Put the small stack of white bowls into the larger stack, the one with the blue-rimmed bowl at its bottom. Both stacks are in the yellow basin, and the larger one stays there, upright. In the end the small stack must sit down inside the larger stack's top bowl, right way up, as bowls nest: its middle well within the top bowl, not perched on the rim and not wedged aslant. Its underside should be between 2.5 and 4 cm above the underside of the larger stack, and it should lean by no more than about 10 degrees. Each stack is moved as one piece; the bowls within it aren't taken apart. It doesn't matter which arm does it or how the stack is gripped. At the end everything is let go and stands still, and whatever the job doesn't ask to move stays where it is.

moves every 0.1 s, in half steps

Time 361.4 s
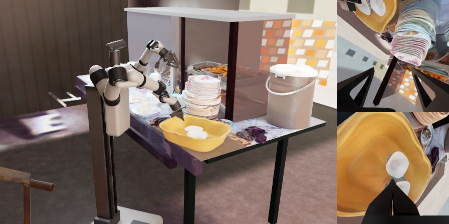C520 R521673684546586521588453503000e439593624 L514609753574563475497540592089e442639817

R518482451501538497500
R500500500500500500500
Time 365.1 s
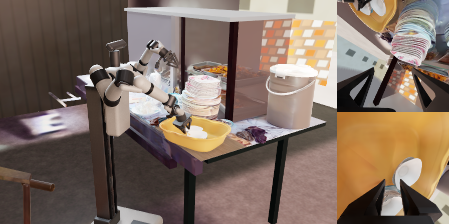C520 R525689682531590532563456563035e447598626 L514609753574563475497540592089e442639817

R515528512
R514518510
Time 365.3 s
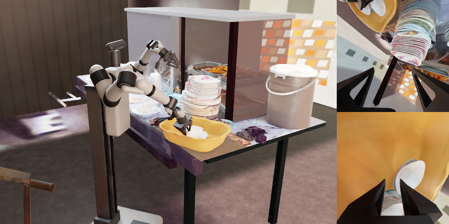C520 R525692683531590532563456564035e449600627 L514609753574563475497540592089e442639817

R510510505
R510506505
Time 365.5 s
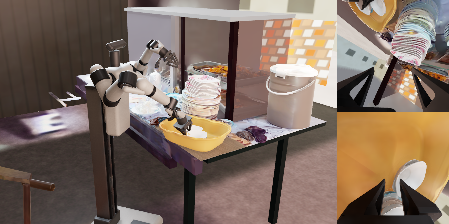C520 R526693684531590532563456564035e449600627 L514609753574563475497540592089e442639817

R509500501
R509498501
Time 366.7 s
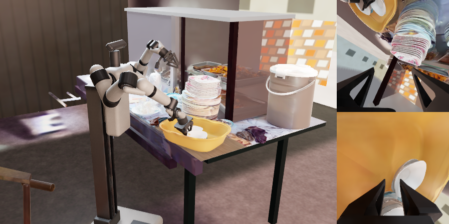C520 R527694684532589531563455563028e450601628 L514609753574563475497540592089e442639817

R500500500500498500465
R500500500500500500479
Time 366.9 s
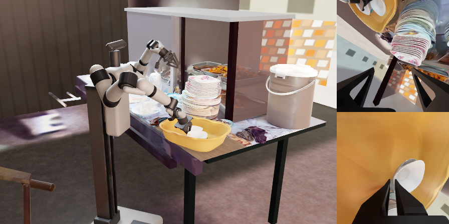C520 R527693684532589532563455563012e450601628 L514609753574563475497540592089e442639817

R497502499501500502490
R496502501501500502490
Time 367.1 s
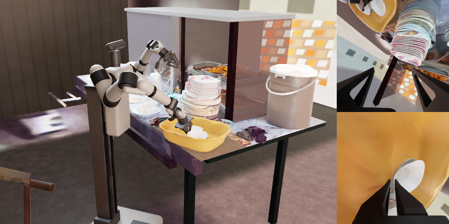C520 R527693684532589532563455563011e450601628 L514609753574563475497540592089e442639817

R498502501501500502490
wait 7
R498488505
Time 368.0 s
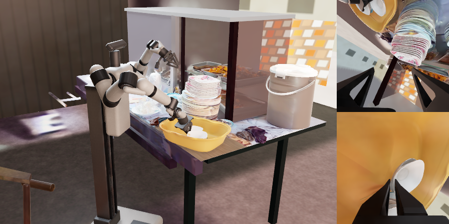C520 R528693684532589532563455563011e450601628 L514609753574563475497540592089e442639817

R498476505
R500460500499506498490
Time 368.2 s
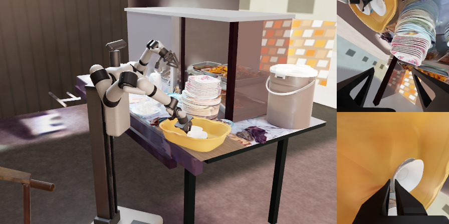C520 R527692685531590532564455563011e450600628 L514609753574563475497540592089e442639817

R499446503499512498490
R504436494498526494490
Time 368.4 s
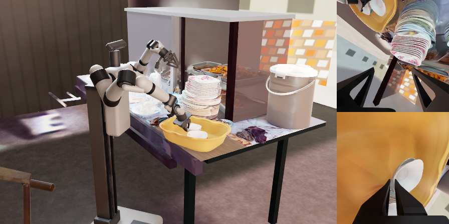C520 R525688686532590531567456559011e448597627 L514609753574563475497540592089e442639817

R507432485497534492490
R504436471500538494490
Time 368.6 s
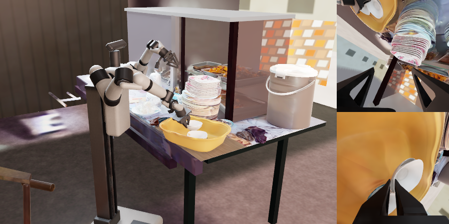C520 R525682685537589526574455551011e444595626 L514609753574563475497540592089e442639817

R505442462500540494490
R508450450500544494490
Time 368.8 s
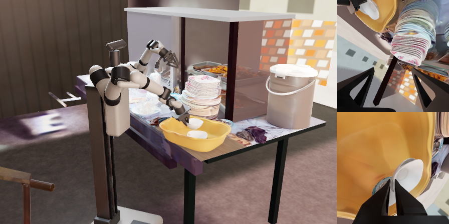C520 R525678681541589521580454539011e441593625 L514609753574563475497540592089e442639817

R506454451500542494490
R506466447500542494490
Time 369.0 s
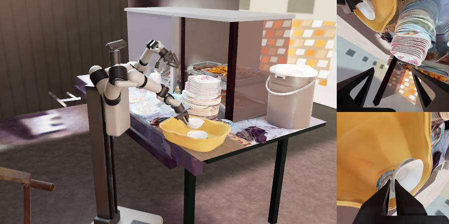C520 R525675676544589515585454527011e439592624 L514609753574563475497540592089e442639817

R508472446498542494490
R510482450500542494490
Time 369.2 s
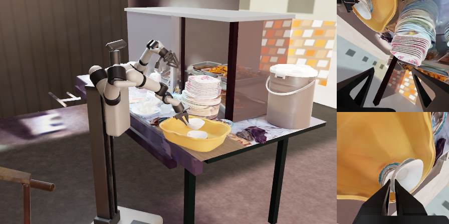C520 R525673671546588508587453515011e438592623 L514609753574563475497540592089e442639817

R509490454500540494490
R509498465500536494490
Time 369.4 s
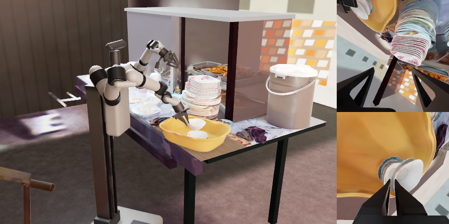C520 R526673668548588503588452506011e438593623 L514609753574563475497540592089e442639817

R505506473499532496490
R509502484499522496490
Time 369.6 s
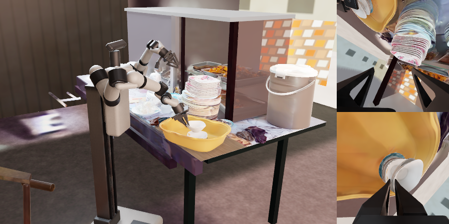C520 R525674666548588497587452494011e439595623 L514609753574563475497540592089e442639817

R507500489499516496490
R505498492499510496490e509492507
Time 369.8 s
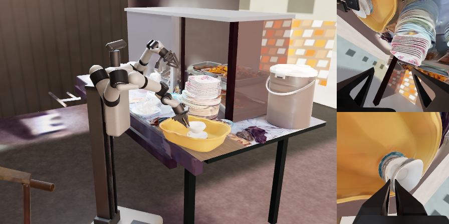C520 R526675665548587495587451490011e440596624 L514609753574563475497540592089e442639817

R506494494e505488507
R506490494
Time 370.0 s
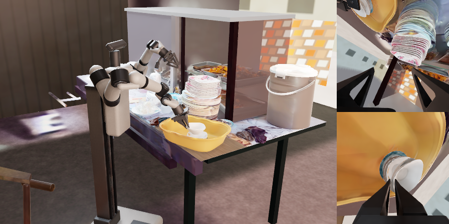C520 R525676665548588494587452489011e441596624 L514609753574563475497540592089e442639817

R508488497
R508486497
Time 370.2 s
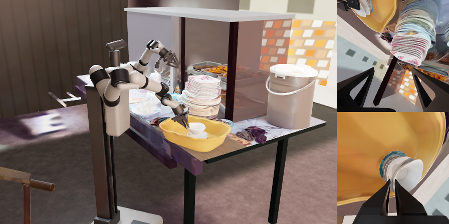C520 R525676665548588494587452489011e441595624 L514609753574563475497540592089e442639817

R508486497
R506490498
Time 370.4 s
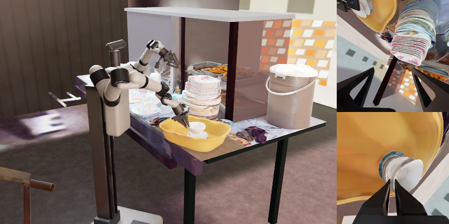C520 R526675665549587494587451490011e441595624 L514609753574563475497540592089e442639817

R503494497
R503496497
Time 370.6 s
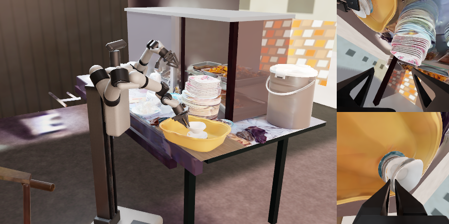C520 R526675665549587494586451490011e441595624 L514609753574563475497540592089e442639817

hold
hold
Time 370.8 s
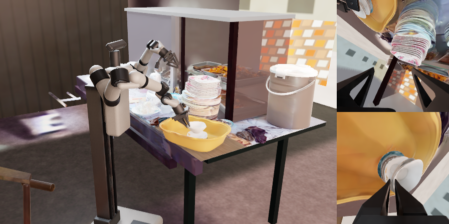C520 R526675665549587494586451489011e441595624 L514609753574563475497540592089e442639817

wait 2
R502510495
R505520490501500502490
R508530487503498501490
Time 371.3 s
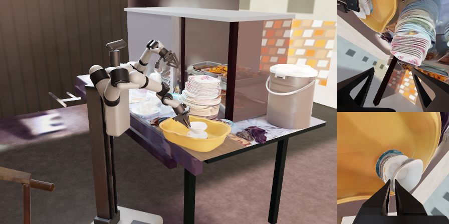C520 R527675663550587494586450489011e441596624 L514609753574563475497540592089e442639817

R505540490503498503490
R501536497e513502506
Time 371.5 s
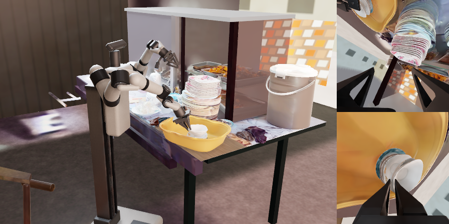C520 R528679662549587495587451489011e442597624 L514609753574563475497540592089e442639817

R501526502e515496507
R499516504
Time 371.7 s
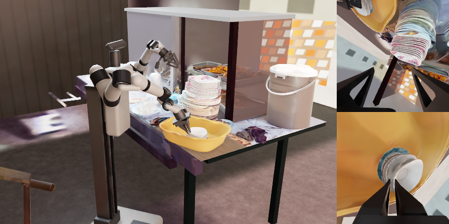C520 R527682662548588495587452489011e443597625 L514609753574563475497540592089e442639817

R501510504
R501508502
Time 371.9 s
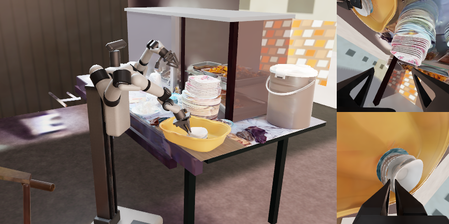C520 R528682662548587495587451489011e443597625 L514609753574563475497540592089e442639817

R499506503
R499506503
R499506503
R499504503
R499504503
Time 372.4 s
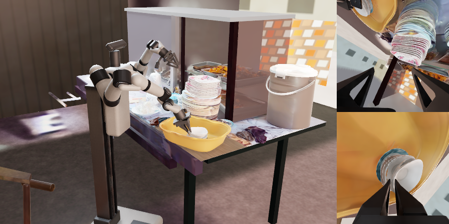C520 R528682662549587495587451489011e443597625 L514609753574563475497540592089e442639817

hold
hold
R500500500500500500516
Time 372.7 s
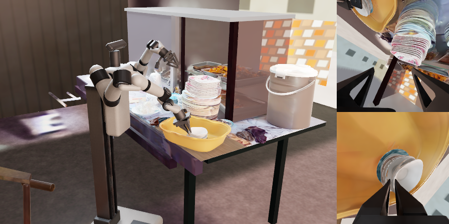C520 R528682662549587495587451489011e443597625 L514609753574563475497540592089e442639817

R504496499500500500516
R504496499500500500514
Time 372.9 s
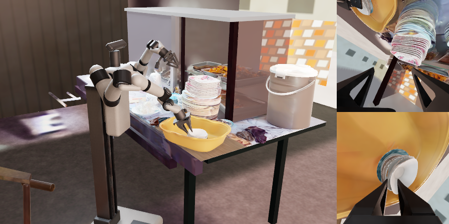C520 R528682662549587495586451489024e443597625 L514609753574563475497540592089e442639817

hold
R490486502
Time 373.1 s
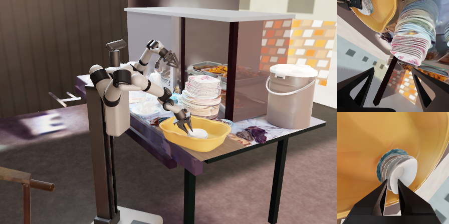C520 R529682662549587495586451489025e443596625 L514609753574563475497540592089e442639817

R482468502
R474432499500502500522
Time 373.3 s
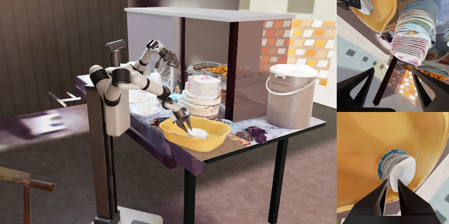C520 R527680663549587496587451489025e442595625 L514609753574563475497540592089e442639817

R472404499500502500522
R482390496499502498534
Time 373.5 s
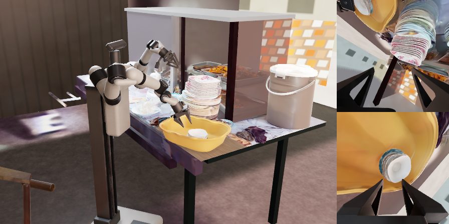C520 R524669663548587496587451489050e436590624 L514609753574563475497540592089e442639817

R487390494499502498524
R492410495500502500535
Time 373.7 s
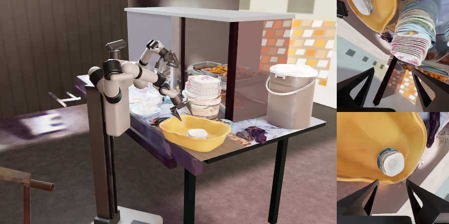C520 R523658663549587496586451489072e432585624 L514609753574563475497540592089e442639817

R495426498498502501523
R496460499498502501513
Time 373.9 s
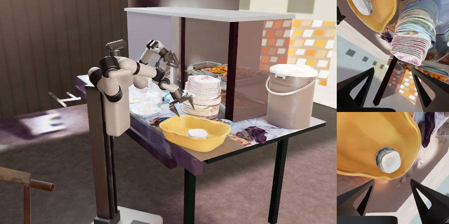C520 R523652663549587496586451490089e430582624 L514609753574563475497540592089e442639817

R495486498e492504496
R494500496e495510493
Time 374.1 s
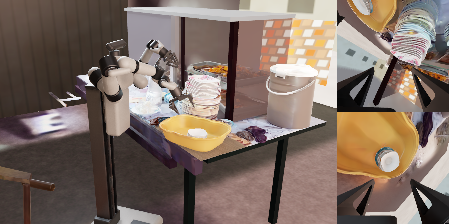C520 R523651663549587495586450490089e429582624 L514609753574563475497540592089e442639817

R494504496
R498502494
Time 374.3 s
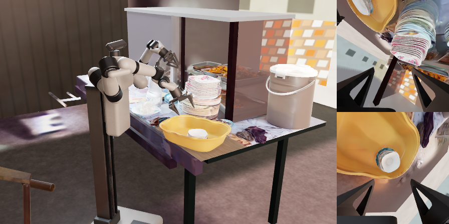C520 R523651663549587496586451490089e429583624 L514609753574563475497540592089e442639817

R498500494
hold
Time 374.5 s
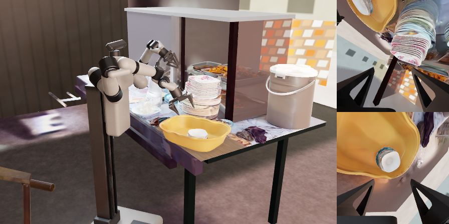C520 R523651663549587495586451489089e429583624 L514609753574563475497540592089e442639817

hold
hold
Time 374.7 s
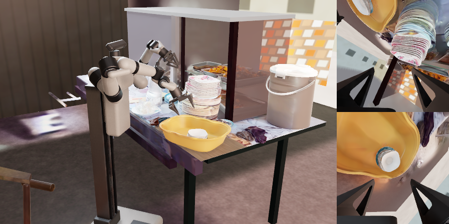C520 R523651663549587495586451489089e429583624 L514609753574563475497540592089e442639817

hold
hold
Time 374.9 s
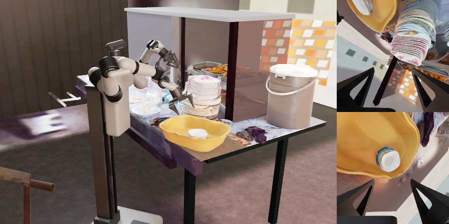C520 R523651663549587495586451489089e429583624 L514609753574563475497540592089e442639817

hold
hold
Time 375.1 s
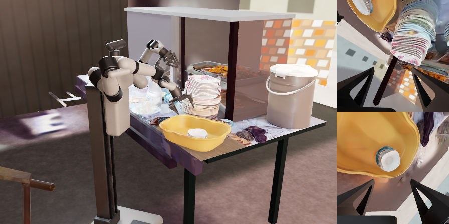C520 R523651663549587495586451489089e429583624 L514609753574563475497540592089e442639817

hold
hold
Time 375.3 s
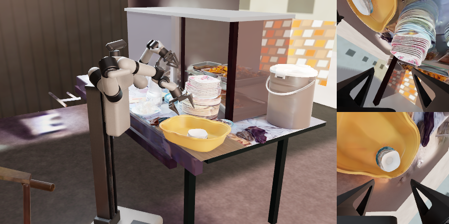C520 R523651663549587495586451489089e429583624 L514609753574563475497540592089e442639817

hold
hold
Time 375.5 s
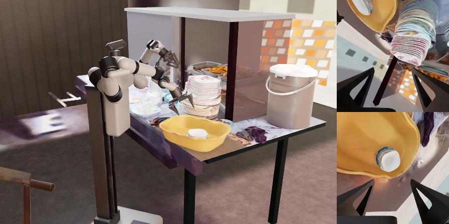C520 R523651663549587495586451489089e429583624 L514609753574563475497540592089e442639817

hold
hold
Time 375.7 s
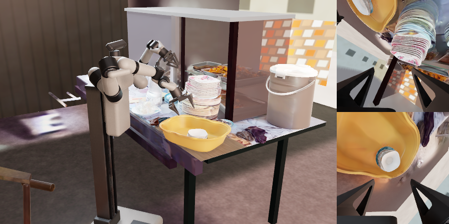C520 R523651663549587495586451489089e429583624 L514609753574563475497540592089e442639817

done
